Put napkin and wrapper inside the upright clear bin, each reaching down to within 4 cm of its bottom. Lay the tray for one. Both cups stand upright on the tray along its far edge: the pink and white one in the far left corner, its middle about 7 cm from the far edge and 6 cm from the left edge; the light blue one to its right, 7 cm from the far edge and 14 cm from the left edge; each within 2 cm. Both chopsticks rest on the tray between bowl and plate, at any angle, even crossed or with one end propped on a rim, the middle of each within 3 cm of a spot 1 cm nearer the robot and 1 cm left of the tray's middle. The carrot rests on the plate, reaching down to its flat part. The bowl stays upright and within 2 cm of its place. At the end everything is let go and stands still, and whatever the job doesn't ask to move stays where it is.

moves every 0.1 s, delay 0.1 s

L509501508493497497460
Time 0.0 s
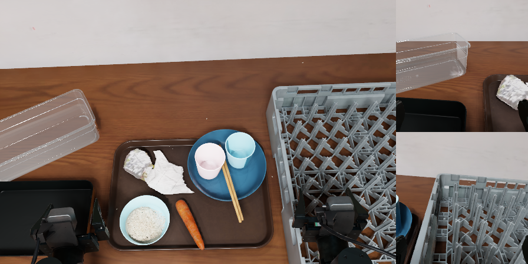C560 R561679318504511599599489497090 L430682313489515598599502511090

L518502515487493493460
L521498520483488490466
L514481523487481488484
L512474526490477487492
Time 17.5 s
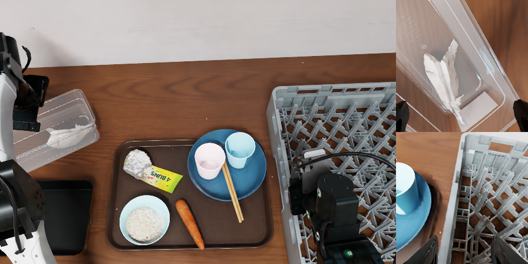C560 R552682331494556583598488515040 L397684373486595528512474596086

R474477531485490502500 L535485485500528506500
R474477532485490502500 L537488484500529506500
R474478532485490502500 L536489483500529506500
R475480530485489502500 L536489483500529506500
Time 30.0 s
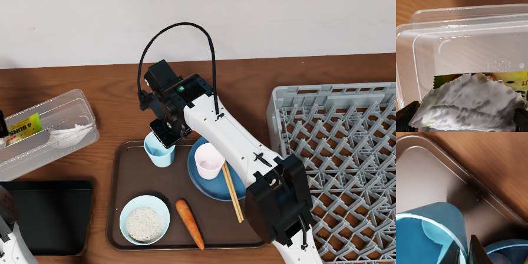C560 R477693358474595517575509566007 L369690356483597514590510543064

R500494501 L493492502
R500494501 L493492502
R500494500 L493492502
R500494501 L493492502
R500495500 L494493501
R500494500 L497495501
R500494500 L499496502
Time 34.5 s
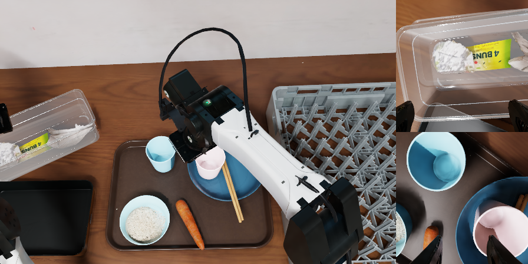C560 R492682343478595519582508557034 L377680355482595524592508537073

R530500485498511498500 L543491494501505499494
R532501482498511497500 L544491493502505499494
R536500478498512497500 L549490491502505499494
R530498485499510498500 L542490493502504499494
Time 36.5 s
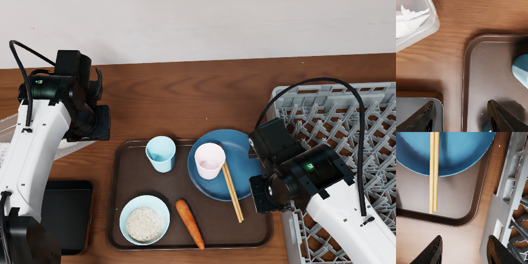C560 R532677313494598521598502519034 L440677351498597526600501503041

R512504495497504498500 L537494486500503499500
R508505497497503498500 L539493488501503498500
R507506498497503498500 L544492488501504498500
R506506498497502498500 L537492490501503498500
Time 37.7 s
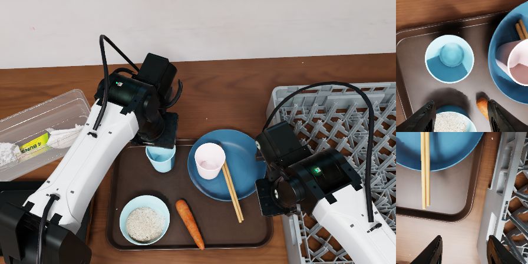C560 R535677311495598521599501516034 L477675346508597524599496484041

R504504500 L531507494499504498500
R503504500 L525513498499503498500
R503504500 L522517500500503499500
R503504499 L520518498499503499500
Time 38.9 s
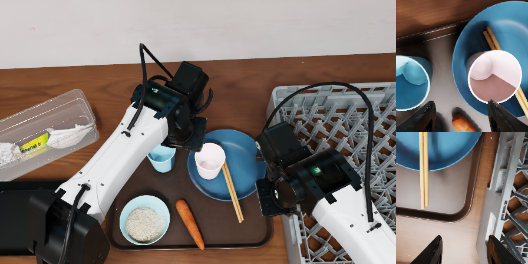C560 R535677311496598521599501516034 L491682348514596524597492476040

R503503500 L503515491497501502500
R503503500 L503512491497501502500
R503503500 L504511492498501502500
R502503500 L504511492498501501500
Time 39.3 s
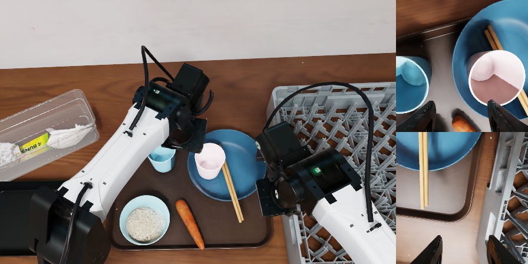C560 R535677311496598521599501516034 L491683348513596524597492476040

R502503500 L503510492498501501500
R502503500 L503510491497502502500
R502503500 L503510491497501502500
R502503500 L503509491498501502500
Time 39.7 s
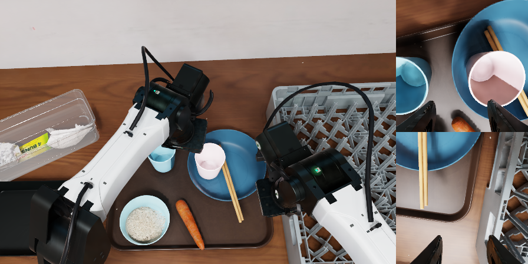C560 R535677311496598520599501516034 L491684348514596524597492476040

R502503500 L503509491498501502500
R501503500 L503509491498501502500
R501503500 L503509491498501502500
R501503500 L503509491498501502500
R501503500 L503509491498502502500
R501503500 L502506493
R501503500 L501503497
R500503500 L500502498
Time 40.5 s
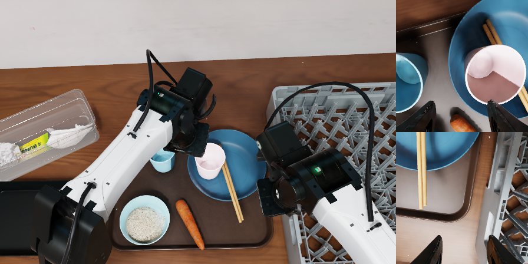C560 R536677311497598520599500515034 L492685347513597522597493475040

L500502498
L500502498
L500502498
L500502498
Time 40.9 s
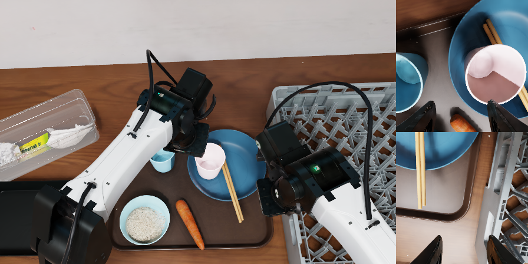C560 R536678311497598519599500515034 L492686347513597522597493475040

hold
hold
hold
hold
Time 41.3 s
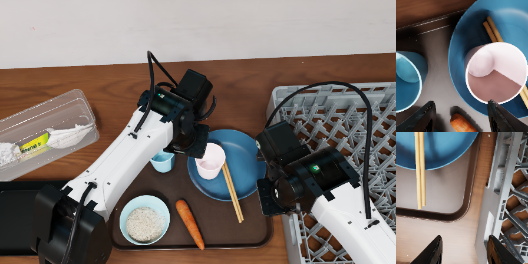C560 R536678311497598519599500515034 L492686346513597521596493475040

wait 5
L504508502
L508519503
L507527503
L505532503
L503535504497498502500
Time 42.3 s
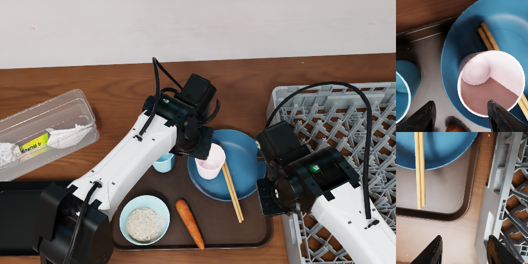C560 R536678311497598519599500515034 L495690348515596524596492473040

L502536505497498502500
L501531504497498501500
L500526503498498501500
L499518501498498501495
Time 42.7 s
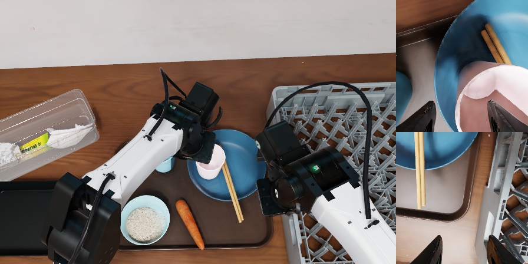C560 R536678311497598519599500515034 L496699349514596523596492473040

L498512500498498501495
L498509500498498501494
L499508500498498501494
L499508500498498501494
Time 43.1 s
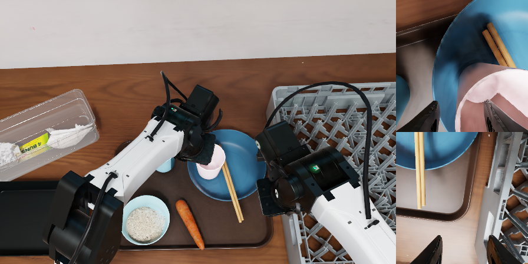C560 R536678311497598519599500515034 L496701349514596523596492473033

L499508501498498501494
L499508501498498501494
L499508501498498501494
L499507501498498501494
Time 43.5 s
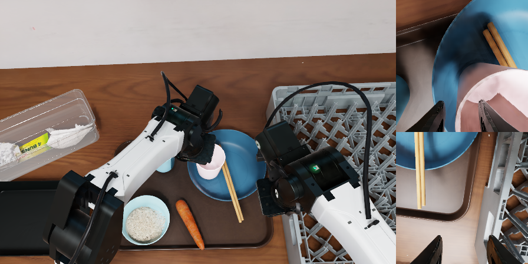C560 R536678311497598519599500515034 L496701349514596523596492473025

L499506501498498501494
L499504501499498501494
L499502501499498500494
L499501501500499500494
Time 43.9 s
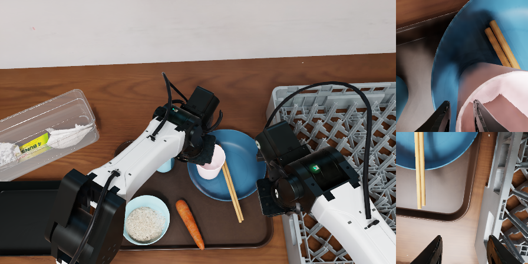C560 R536678311497598519599500515034 L496703349514597522596492474016

L499501501500499500494
L499501501499499501495
L499501501499499501495
L499501501500499500495
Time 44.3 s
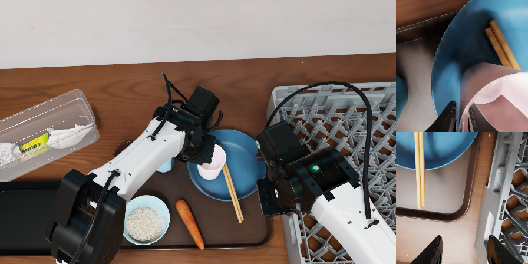C560 R536678311497598519599500515034 L496703349513597522596493474007

L500500502500499500495
L499501501500499500495
L499501502500499500495
L499486501500499500507
L499471501
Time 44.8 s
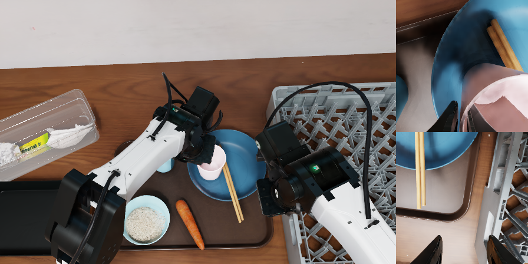C560 R536678311497598519599500515034 L496703349513597521596493474006

L501466504
L505455510504499497500
L504449509504499498500
L504444509504499497500
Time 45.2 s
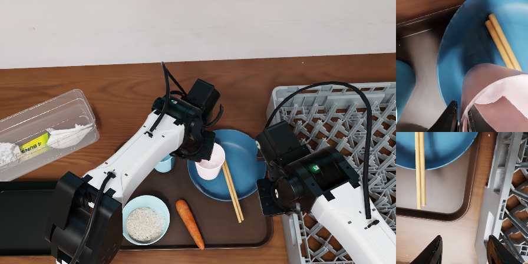C560 R536678311497598519599500515034 L495695347511598518596494474006

L505457510505499497500
R489501498500498500522 L499462509504499498500
R478502496499496500522 L491464506
R472502495499496500510 L489459508
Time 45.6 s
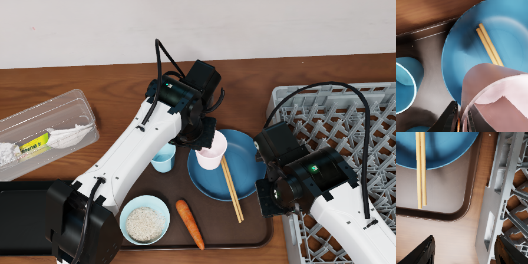C560 R534678311497598519599500517051 L495682348512597519596493474006

R467502496500496501500 L478470513503498498500
R463499497501496501500 L464485516503497498500
R459498498502495502500 L453494514501496499500
R468494503504498503500 L462493507
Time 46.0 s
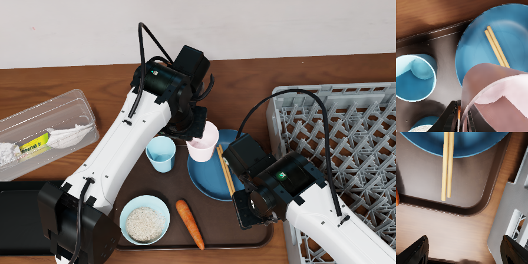C560 R524682306498599514597498525056 L488676350510598519597494477006

R467492504504498503500 L465486504503500497500
R463492503504497503500 L464483504505500496500
R456494501503495503500 L456484505504499497500
R466493502503497503500 L464485504503499498500
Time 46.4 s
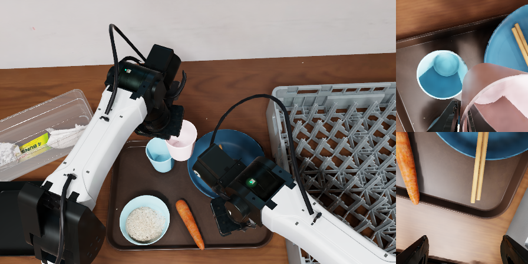C560 R514683304498599513595498532056 L476678352510598519598494480006

R465493503504497504500 L465487504503500498500
R461493503504496504500 L464488504503501497500
R455495501503494504500 L456488505504500497500
R465495502502496503500 L465486504504500498500
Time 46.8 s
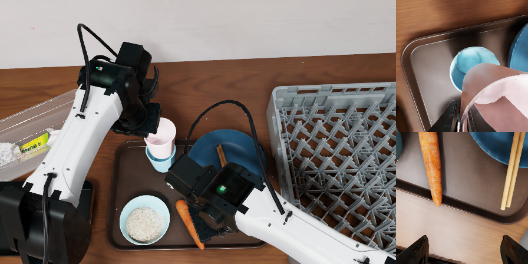C560 R504684302497599513593498538056 L464678353509598519598494483006

R472500504503496503500 L466489503504500498500
R475506506503496504500 L465493503504500498500
R474511506502495504500 L458495503503499498500
R482508503501496502500 L467493502503499498500
